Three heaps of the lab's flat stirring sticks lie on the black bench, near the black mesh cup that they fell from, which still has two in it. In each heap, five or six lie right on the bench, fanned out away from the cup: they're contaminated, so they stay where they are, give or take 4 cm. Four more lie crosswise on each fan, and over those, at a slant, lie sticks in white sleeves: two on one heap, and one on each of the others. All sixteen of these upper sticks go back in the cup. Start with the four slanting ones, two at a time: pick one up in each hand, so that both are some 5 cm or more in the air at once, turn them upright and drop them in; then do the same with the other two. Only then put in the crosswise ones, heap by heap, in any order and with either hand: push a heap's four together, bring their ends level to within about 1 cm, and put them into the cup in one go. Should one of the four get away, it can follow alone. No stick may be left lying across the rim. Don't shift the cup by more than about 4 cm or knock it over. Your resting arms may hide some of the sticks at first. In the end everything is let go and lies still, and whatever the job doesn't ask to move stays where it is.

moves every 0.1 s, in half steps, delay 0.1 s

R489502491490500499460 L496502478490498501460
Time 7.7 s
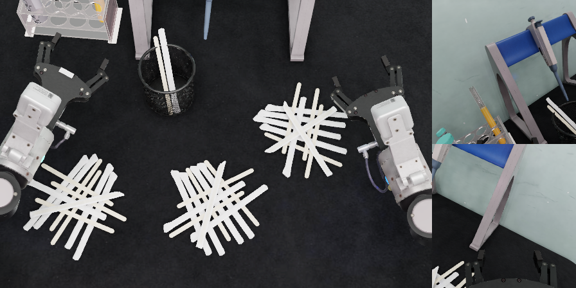C568 R559686360474508596589462527072e595662220 L451682365535505594586538466072e403665227

R479502482482502497460 L493502456480498502460
R466498475480500498463 L503500438478498502463
R464500473476500498482 L515504431476498502482
R466500473476500498493 L523506428476498502493
R466500475478500498500 L527504434476498502500
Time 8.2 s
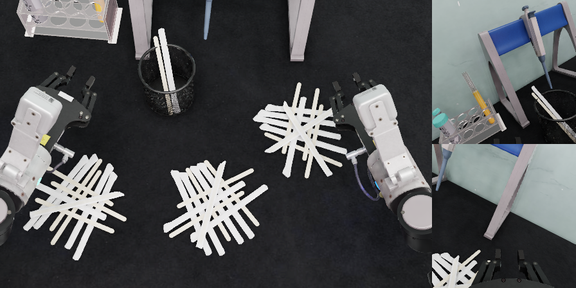C568 R553688354476527593588466533024e597661218 L452684352532523592587532462023e397662219

R468504474478500496500 L535506435476498500500
R468502478478500498500 L536504441478496500500
R468502480478500498500 L540506445476496502500
R468504480476500498500 L548506444474496500500
R473504482478500498500 L546504450478496500500
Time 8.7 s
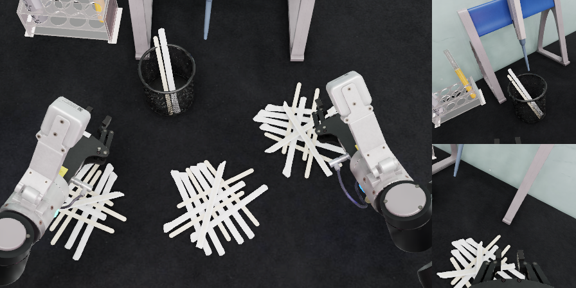C568 R546690348478549585588471539023e596661220 L460687336527545585588524459022e398663214

R475504486478502498500 L548504452478496500500
R475510486476502496500 L552506450474494500500
R475506490480500498500 L549500458480496498500
R481508491478500498500 L551500460480494498500
R483516489472502498500 L551510454472492500500
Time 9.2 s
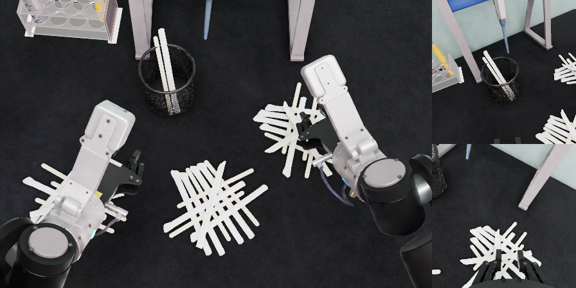C568 R541694343481567572587478543023e592662228 L471690324522563574590517459022e409670216

R485510493480500498500 L553504464478496496500e521504544
R488510497478500498500e504476548 L544502471480494502500
R492520495470502496500e534440574 L547512464474492504500
R500508504481502493500 L544508473480496504500
R508508503477500492500 L538514473478492504500e369306721
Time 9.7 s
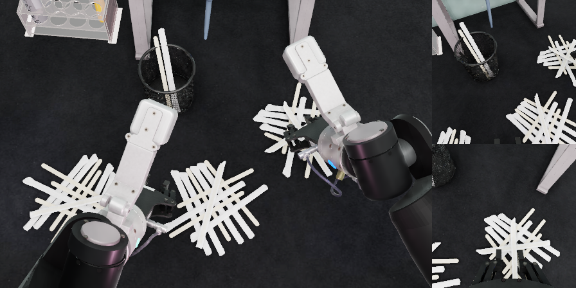C568 R537698341483582554588488547023e592656240 L482693313517579559593508463022e417670228

R504508500484500495500 L529510482484494501500e354298714
R515500511487502491500 L477528486477484518500e390268709
R500510498484500497500e507454540 L454530498479480520500e450324636
R509502509485500493500 L476516506483484515500e501378592
R506504504482502495500 L506510502485492509500
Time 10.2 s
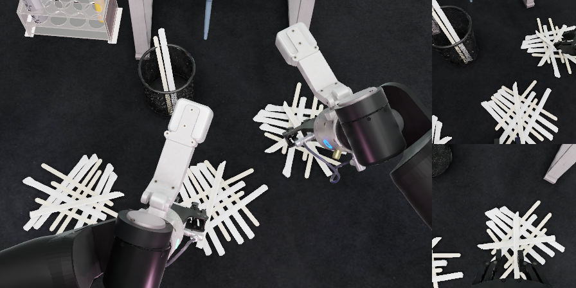C568 R537701340485591539587494548023e596643252 L491697306514589544595501467022e405642260

R504502506484502495500 L524508496486496505500
R504502506486500495500e495448539 L521508492488494503500e531466534
R504500504494500496500e500458524 L510502499494498500500
R504498506496500496500 L508504501496500500500
R504502500494500496500 L508510499494496502500
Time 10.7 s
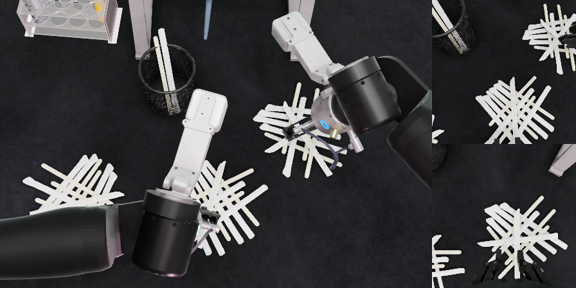C568 R537702340488595527588497548023e595632261 L495699305510593535596501471022e411631270

R500500500492500499500 L512510497492496503500e520472521
R500500500492500499500e496464520 L512510497492498501500e518464521
R502498504494502498500e496464520 L506506506496498502500
R504498504496500498500 L508508499494498502500
L506504498
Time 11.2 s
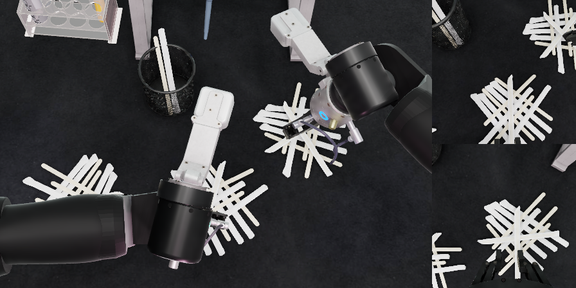C568 R537702340489597521588500548023e594626265 L497702304508595529597500474022e414628273

Le502490504
Le500488504
hold
hold
hold
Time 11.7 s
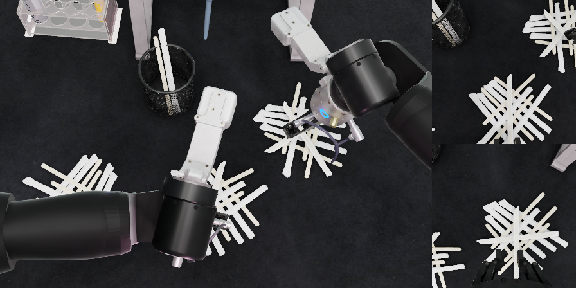C568 R537702340489597520588500548023e593625266 L498702304507596528597500474022e416627274

hold
R499508508496500498500 L505506510498500500500
R499514514494500496500 L507512517494498500500
R500520524492502495500 L510518527490498503500
R504524528489500493500 L515518533488500503500
R506514522494500494500e464466529 L510510523494500500500
R507512517494502494500 L508512519494498500500
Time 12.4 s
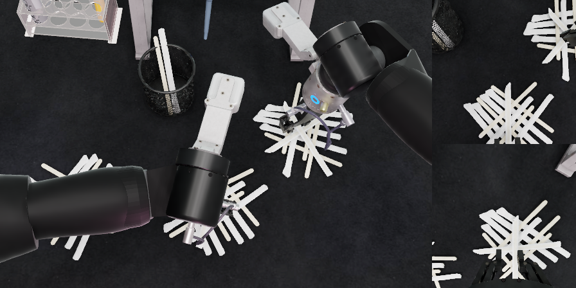C568 R537707344492599513588501548023e584622271 L500706309506598521597500474022e421627275

R505516516494500494500 L507516515492500503500
R501516510494500494500 L507514513494500502500
R502514506494500496500e467478517 L507514508494500502500
R502512506e471478514 L502516506494500502500
R509510507498500494500 L502516504494500500500
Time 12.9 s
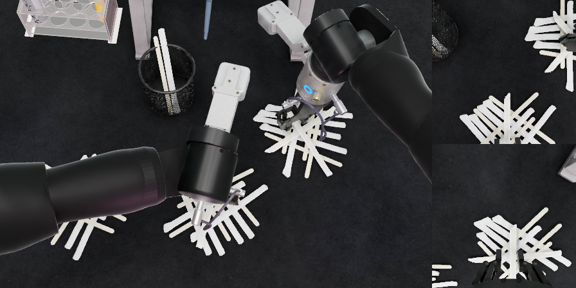C568 R537710346495600507588501548023e575618276 L502709313504599516597500475022e426627277

R506508504 L500512500
R500508504 L500512500
R502512502 L500514500
R500510500e490486505 L500512500
R500508498e490480507 L500508498
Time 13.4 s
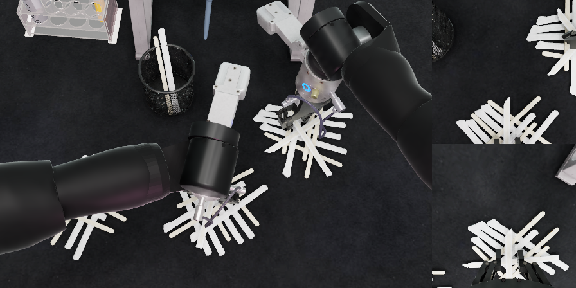C568 R537712348496600506588500548023e571616277 L502712313504599514597499475022e427628277

R502506500 L500508498
R502506498 L498506498
R502506498 L498504498
R502506498 Le500510496
R502506498
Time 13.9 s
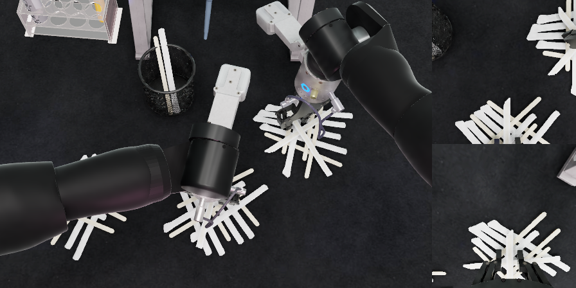C568 R537713348497600506588500548023e570614278 L502713313504599514597499475022e427629276

R502506498
R502506498
R502506498
R502506498
R502506498 L498504500
R502506498 L498506500
R502506498 L498506500
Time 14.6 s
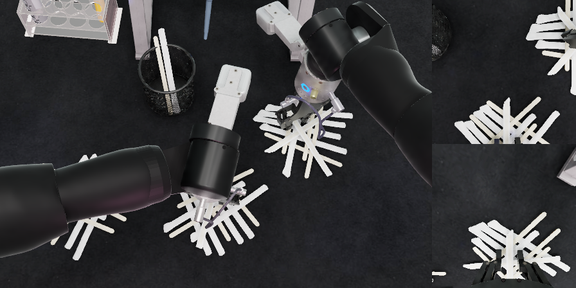C568 R537713348497600506588500548023e570614278 L502713313504599514597499475022e427630276

R502506498 L498506500
R502506498 L498506500
R502506498 L498504500
R502506498 L498504500
R502506498 L498506500
R502506498 L498506500
R502506498 L498504500
R502506498500500500492 L498506500500500502493
R502508498500500500492 L498506500500500502493
R504508498500500500489 L496508500500498502490
R504508498500500500493 L494508500500498502493
R504508498e492490503 L496508500
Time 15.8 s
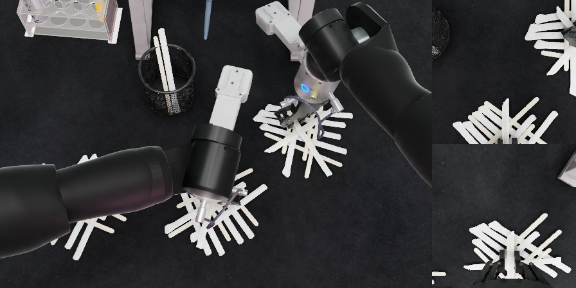C568 R537713348496600506588500548011e570614278 L503713313504599514597499475012e428630276

R506506498e492490503 L496506500
R506506498500500496492 L496506500500500500491
R504506498500500498492 L496506500500500500492
R504506496500500498494 L496506498500500502494
R504506496498500498494 L496506498500500502494
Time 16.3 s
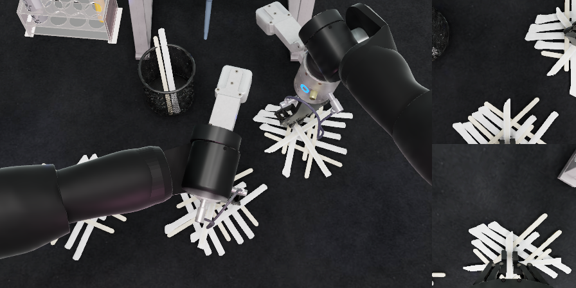C568 R537713348496600507588500548007e569613278 L503713313505599514597499474007e428630276

R504504496498500500494 L496506498500500502494
R504506498 L496506498
R504506496 L496506498
R504506496 L496506498
R504504496 L496506498
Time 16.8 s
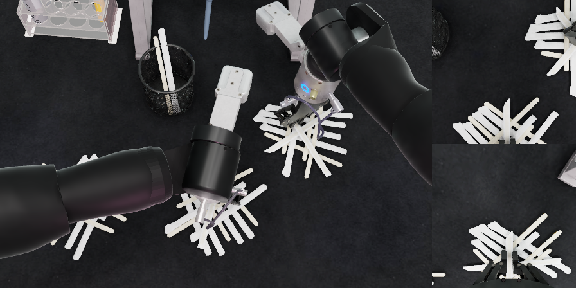C568 R537713348496600506588501548007e569613278 L503713313505599514597499474007e428630276

R504504496 L496506498
R504506496 L496506498
R504506496 L496506498
R504506496 L496506498
R504484498 L494484500
R502464498 L492464503
R490430505507498508494 L489432517508502493494
R481410508513496513494 L486408527515504487494
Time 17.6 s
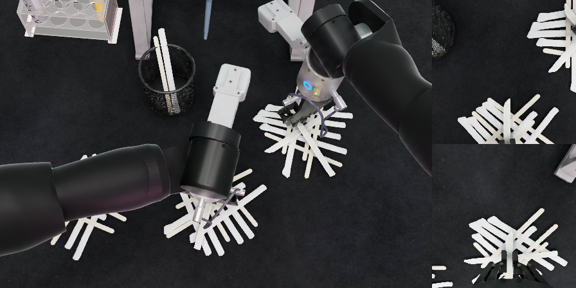C568 R537709347496600506588501548007e572610278 L501709313504599514597500474007e425628276

R475404510520496521494e567430481 L475406536523508482494
R465406511524494526494e568436473 L469412542528510478494
R469412510526492524494 L461420545528508476494
R461418511524494526494 L460426547528510476494
R453422512524494526494 L458432549528510478494
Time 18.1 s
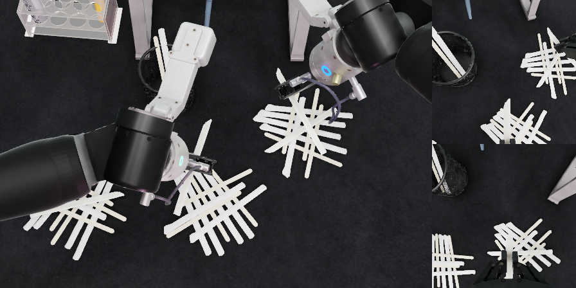C568 R530687350476594524585508553007e588597272 L494689322524591533593489465007e406622270

R453426514524494526494 L458438549526508478494
R449432512522492526494 L458444551526508478494
R449436514524492526494 L458450551526508478494
R447442514524494526494 L458456551526508478494
R447448514522494526494 L460460551526508478494
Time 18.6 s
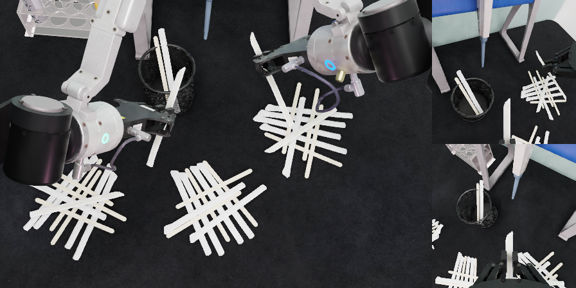C568 R517669354454578542579515560008e596596267 L485674335545573551585480452007e390620257

R447456514522494526494 L462464553526508478494
R447460516522494526494 L462466555526508478494
R449468516522494526494 L466472555526506478494
R449472516522494526494e498542502 L468476555526506478494
R451480516522494526494e494548504 L478480552526508478494
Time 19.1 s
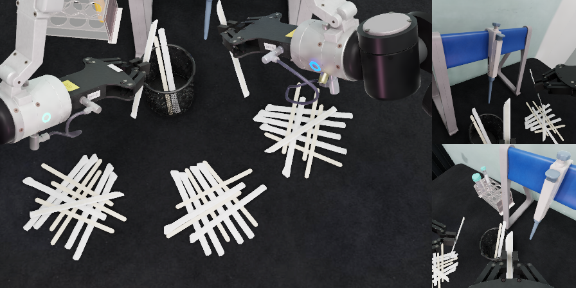C568 R504658359435554553571518568008e598600266 L478664348564547561575477438007e383620249

R453484518522494526494 L480486552525508480494
R473494510511496515494 L490496531513504489494e510524505
R477496510511496513494 L498498528513504489494e515528509
R473488516517496519494 L508490531519508483494
R475498510513496517494 L502496530517504487494
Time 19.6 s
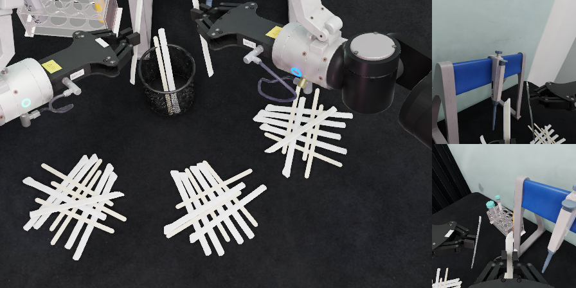C568 R494654363424532557564519575008e596609268 L475661358574525563567478429007e385625249

R481502510511498515494 L506498524515504489494
R483500511511498513494 L510496519515506487494
R485502509511498511494 L509500517513504489494
R489500509511498511494 L509500515511504491494
R492500505505498508494 L507498510508502493494
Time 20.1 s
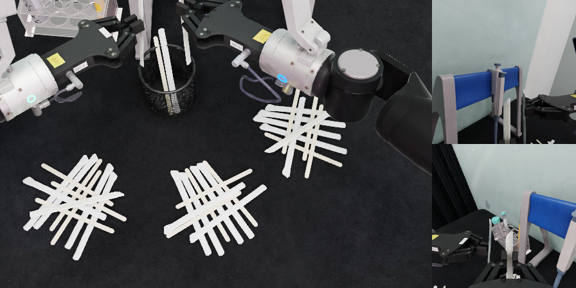C568 R490654366420515558560518578008e591616269 L477661363578508561562481424007e390631253

R492502505505498508494 L507498510508502493494
R488496507509498511494 L511496511511504491494
R490502507509498511494 L511500511511504491494
R494502504504500506494 L506500506506502496494
L502498504
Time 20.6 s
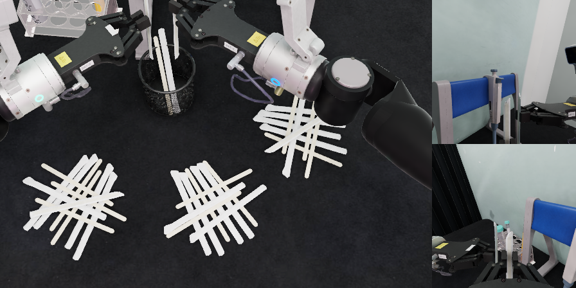C568 R487654367418506557557517581008e587621270 L478661365581499559558483420007e394635256

R500496502 L502494504
R500496500 L502494504
R500496500 L502494502
L500494502
L500496502
hold
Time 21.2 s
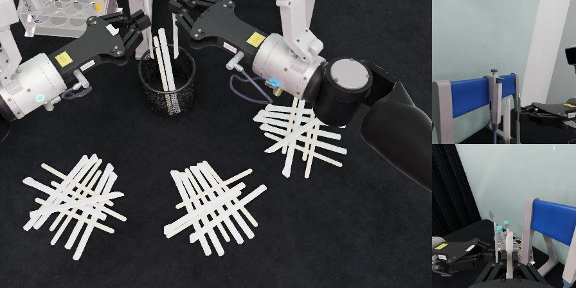C568 R487654367418505557557517580008e587622270 L478661365581498559558483420007e395635256

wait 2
R500510498 L502510498
R500522496 L502522496
R499542492 L501542490
R499554486 L499554488
R499554486 L501556488
R499548488 L501550488
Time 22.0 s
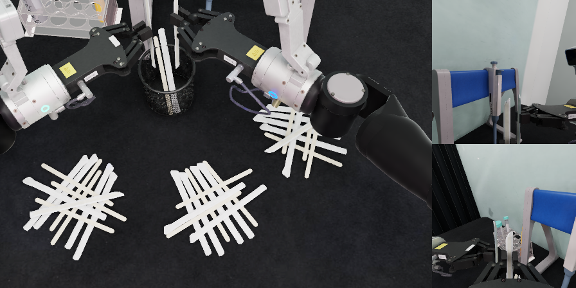C568 R488661365418505557557517580008e586625270 L479668364580497559558484420007e397638256

R498530494 L501532492
R498526494 L500528494
R500526494 L500526494
R499526492 L499528492
R500522494 L502524494
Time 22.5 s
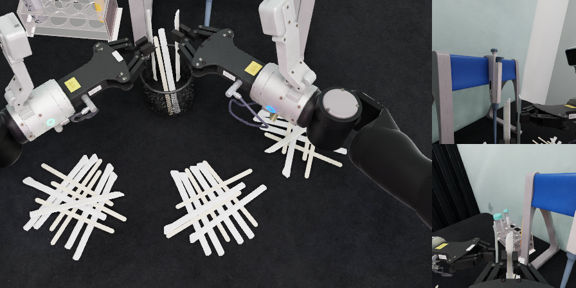C568 R488668364418505557557517580008e584629269 L479675362580498559558484420007e399641256

R498518496 L502520494
R498520494 L502520494
R498514496 L500514496
R500514496 L500516496
R500514496 L500516496
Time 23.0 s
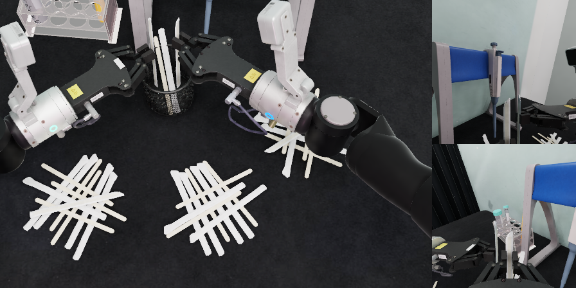C568 R488672363418505557557517580008e583630269 L479678362580498559558484420007e400642256

R498514494500498500516 L500516494500500500516
R498512496500498500516 L500512496500500500516
R500508498500500500512 L502510496498500500512
R500504498 L502506498
R498504498 L500506498
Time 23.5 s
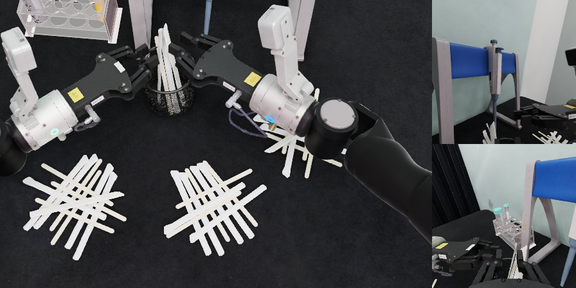C568 R488674363418504557557517581022e582631269 L479680361580497559558484420022e400643256

R498504498 L500506498
L500504498
L500504498
hold
hold
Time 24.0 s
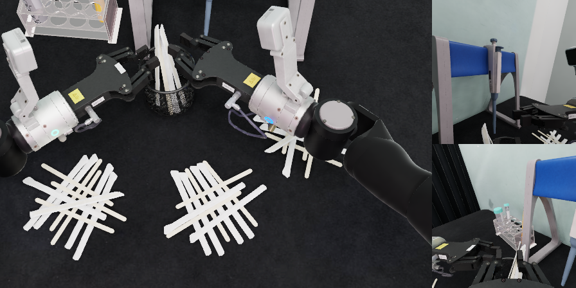C568 R487674363418505557557517581022e583631268 L479681361581498559558483420022e400643255

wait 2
R515492491 L487494489
R531484482 L474486478
R550482476502494494500 L457486463498502506500
R560486471501490488500 L450488454497504512500
R551488480501492488500 L459492463497502512500
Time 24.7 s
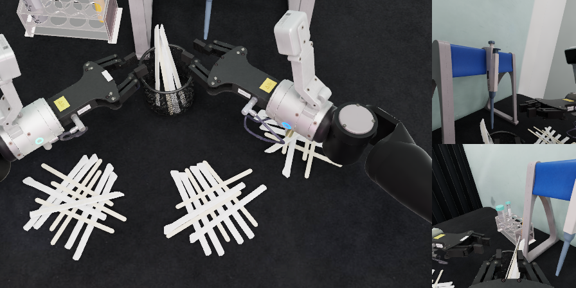C568 R494672358416507555555515582022e590628266 L473679355581501558558484420022e394640251

R549496480503488484500 L465494461495504516500
R556504476502480476500 L464498449494508523500
R551502488503488482500 L467494464495506516500
R550504492503488482500e519484488 L469498464495506518500
R555518480502478476500 L468508448494508525500
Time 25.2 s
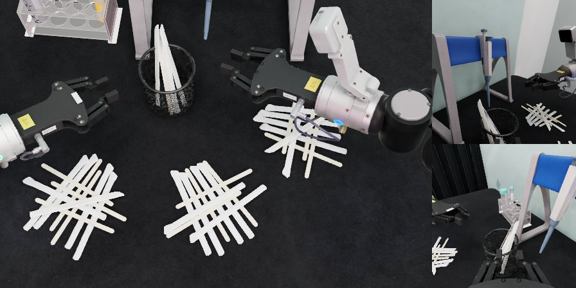C568 R507673353413521544546505589022e599620263 L465679344583517554556488418022e383630243

R546506498503490486500 L473502468495504516500
R542510501503490482500 L478504470495504516500
R549526486502480474500 L474512454494508525500
R560526493504480472500 L468516450492508527500
R556528494504480470500 L470516452492508527500
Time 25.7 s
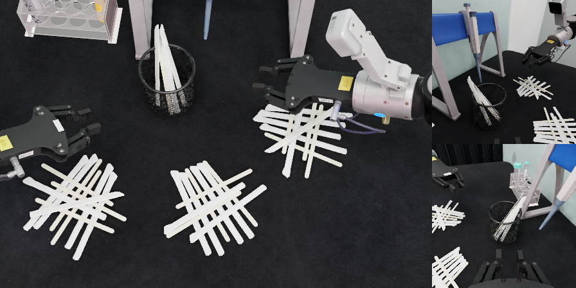C568 R519679349413538530530496595022e600616263 L458683332580537547553493415022e377622235

R548528494504478470500 L475518456492510529500
R544528497504478472500 L479516458492510529500
R540528497504478472500 L481516463492510527500
R538528499504478470500 L483518465492510527500
R534528499504478470500 L486520469492508527500
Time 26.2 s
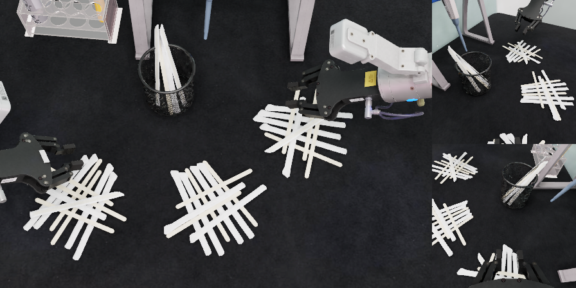C568 R531688347422561514507487599022e596613267 L452690321571560536546498411022e374617230

R530528500504478472500 L488518471492508527500
R526526500504478472500 L488518475492510527500
R522524500504478470500 L490518479492510527500
R518522501504478472500 L495518482490510527500
R514520501502478472500 L499516486492510525500
